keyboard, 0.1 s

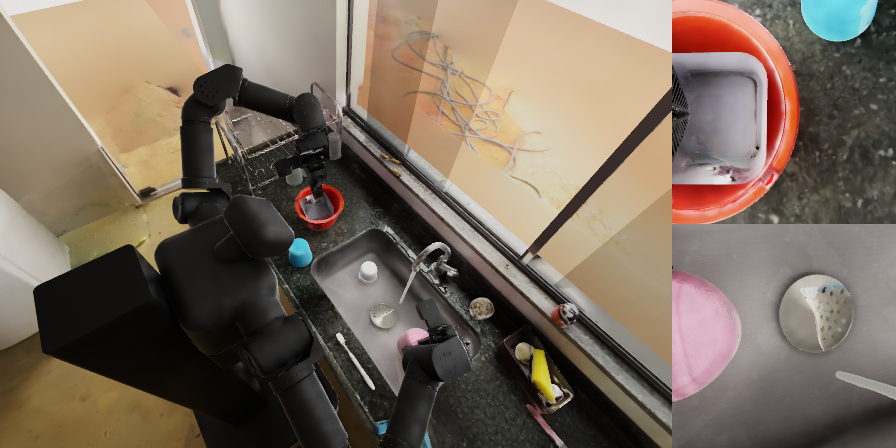R 258 1060 307, -11 94 32, 94 -1 35, 71. L -67 915 786, 1 100 0, -41 0 91, 0. Camera 1181, 0 81 59, 100 0 0

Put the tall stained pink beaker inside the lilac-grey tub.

R> a3 f1 w3 i1 x40
